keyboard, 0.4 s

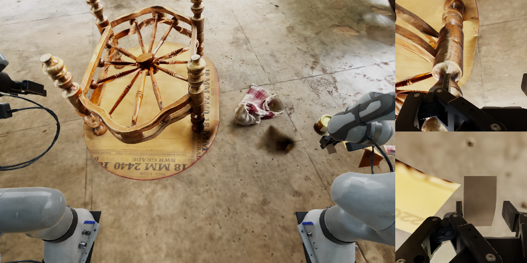R 597 897 461, 0 100 -1, -97 0 -25, 53. L -539 525 459, 0 89 46, -100 1 -1, 88. Camera 906, -1 86 51, 100 1 0

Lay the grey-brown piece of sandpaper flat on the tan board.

R> r2 x53
